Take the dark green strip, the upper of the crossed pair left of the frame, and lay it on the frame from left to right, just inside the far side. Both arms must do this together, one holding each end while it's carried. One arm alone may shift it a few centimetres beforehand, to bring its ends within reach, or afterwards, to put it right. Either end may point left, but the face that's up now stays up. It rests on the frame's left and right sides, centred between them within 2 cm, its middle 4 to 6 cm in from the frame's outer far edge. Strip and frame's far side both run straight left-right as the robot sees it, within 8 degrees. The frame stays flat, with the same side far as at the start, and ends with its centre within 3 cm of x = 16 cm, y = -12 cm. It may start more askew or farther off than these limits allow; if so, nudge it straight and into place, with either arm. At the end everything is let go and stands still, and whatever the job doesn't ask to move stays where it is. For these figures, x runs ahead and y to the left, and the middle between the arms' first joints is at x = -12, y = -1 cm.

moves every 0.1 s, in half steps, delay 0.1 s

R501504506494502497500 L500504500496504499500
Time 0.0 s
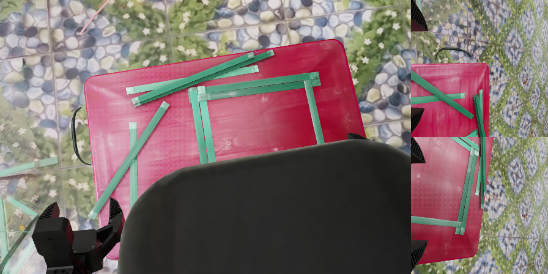C576 R552732306471559575593499537094e593646195 L445733281496560580600497508095e451645162

R503508510490504497500 L500506500490508499500
R504510529484508496486e524520537 L500510502482518500487e434502512
R509520537477512493486e527530556 L499514504478524501487e419504522
R506520549475508491478 L499516506475526505479
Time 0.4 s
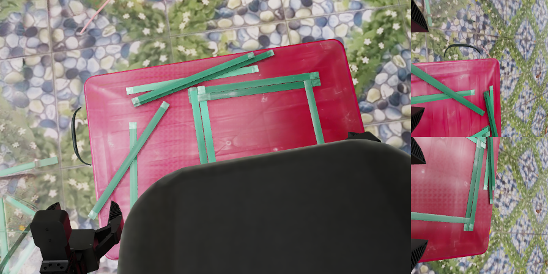C576 R554736309477568569595499532090e594648199 L445736280503568573600496500090e444646164

R504522549475510493484 L503518504475526503485
R510522552475512493481 L503520506475526505482
R508524551473512493487e485546589 L499522506475526507488
R508530547472512495482e486542597 L503522508475528507483
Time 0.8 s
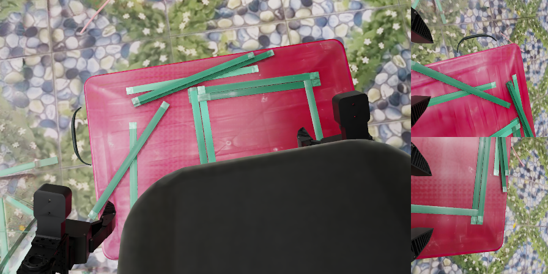C576 R555742316487582555597499525067e591657212 L445741279513581557598497482069e432649172

R511530544474510495487 L501522508477526509488
R505520527484506496491 L501514508487516506492
R501516520486506498487 L499516506489514507487
R503526508480508497489e487512555 L500522498483518508490
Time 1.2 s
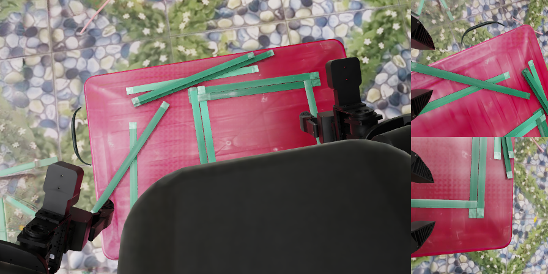C576 R557747323493590542598499519051e587663228 L446745280516589543595498468054e424652182

R502522516482510498492e492510560 L499518504485518508492
R506516513490504499491 L499516506489514507488
R503514506494502499493 L498516502489512507490
R502512500496502499495 L498514502489512507492
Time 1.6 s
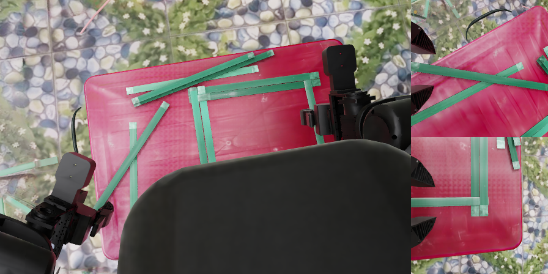C576 R557751325495594533599500514040e586665237 L446749279516594531591499458041e420654191

R498510502496502499500 L498512502491512507500
R500508500e516496516 L498510502493510505500
Re524494515 L498510502493508505500
R504502501 L498512502491510507500
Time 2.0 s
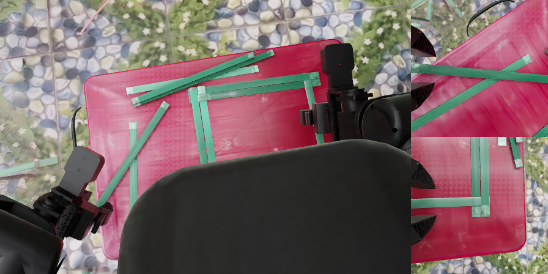C576 R557752325496595531599500513037e586665239 L446752279514596524587500451036e417655197

L500508502494508503500
hold
hold
hold
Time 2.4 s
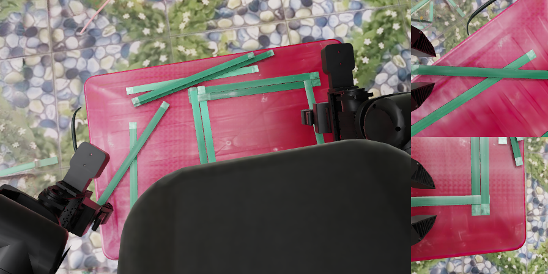C576 R557753325496595531599500513037e588665240 L446753280513597520585500448036e416656201

hold
R500506498
R501510496
R501512496
R502514496
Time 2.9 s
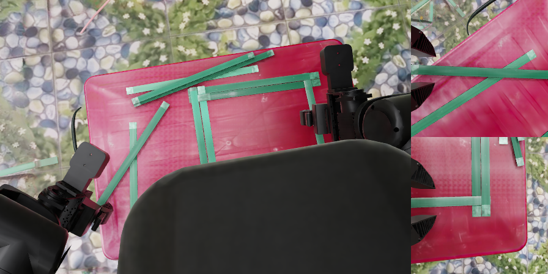C576 R557754325496595531599500513037e588664240 L446753280513597520585499448036e416656201

R503514494e517494508
R502514496e521494509
R502508496
R498506498
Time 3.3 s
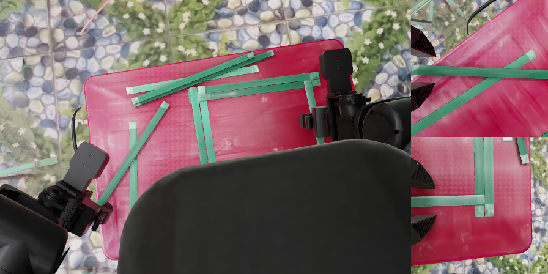C576 R557756324496595531599500513037e590664240 L446753280513597520585499448036e416656201

R500508500
R500510500
R502508500
R502508500e513496510
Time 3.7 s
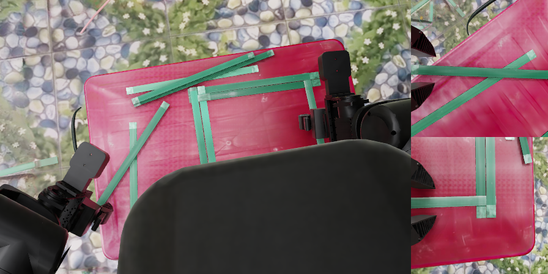C576 R557758324496595531599500513037e590664241 L446753280513597520585499448036e416656201

R500500500
R500500500
hold
hold
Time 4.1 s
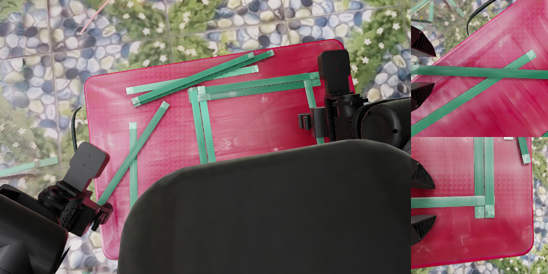C576 R557758325496595531599500513037e592663242 L446753280513597520585499448036e416656201

R500498498500500502482
R500496498500500502482
R502498498500500500474
R500500498500500500483
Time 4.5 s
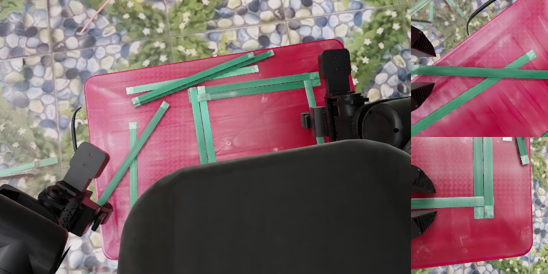C576 R557757325495595531599501513021e592663242 L446753280513597520585499448036e416656201

R493500491500498500490
R484500484500496500493
R471500474500492500493
R464500469500488500493
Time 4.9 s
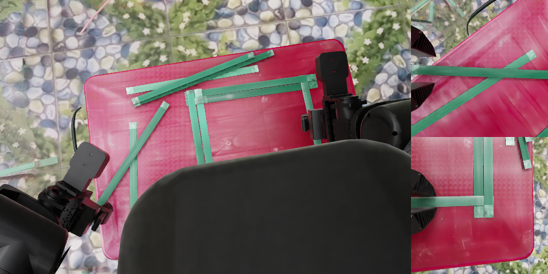C576 R555757323495595531599500515015e592663241 L446753280513597520585499448036e416656201

R469500474500490500490
R478500481500494500490
R491498491500498500526e512496502
R495498495500498500526e513496506
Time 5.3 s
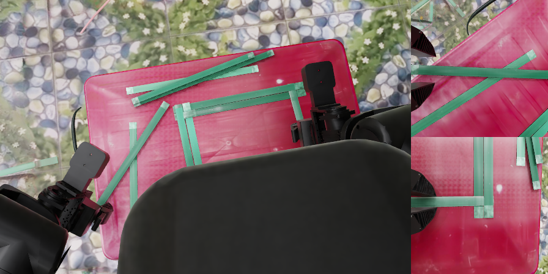C576 R550757319493595531598500520016e591663239 L446753280513597520585499448036e416656201

R475468503494508501522
R449440508487518504509
R454450516495512507500
R488480515501504504500e495502505
